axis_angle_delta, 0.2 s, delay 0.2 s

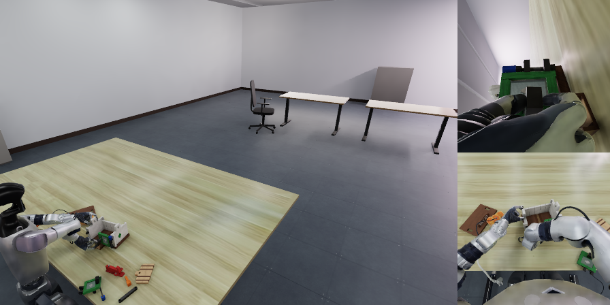R 284 -39 59, 70 -71 -9, -1 11 -99, 14, tips -6 82 131, -3 110 131, -11 81 87, -26 81 86, -39 85 77. L 346 81 111, 22 -85 -48, 97 25 2, 34, tips 1 74 134, 0 122 135, 12 82 88, 27 82 88, 40 85 79. Camera -206 -1270 1109, 76 50 -41, 55 -84 0

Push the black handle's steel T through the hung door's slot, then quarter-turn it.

right position: -0.3 0.0 -0.2; rotation: -0.98 -0.16 -0.10 6.3; gripper: 0.0; thumb: 0.0 -0.1 0.0; index: 0.0 0.0 0.0; middle: 0.0 0.0 0.0; ring: 0.0 0.0 0.0
left position: 0.0 0.1 -0.3; rotation: 0.43 0.49 0.76 0.5; gripper: 0.0; thumb: 0.0 0.0 0.0; index: 0.0 -0.1 0.0; ring: 0.0 0.0 0.0; little: 0.0 0.0 0.0
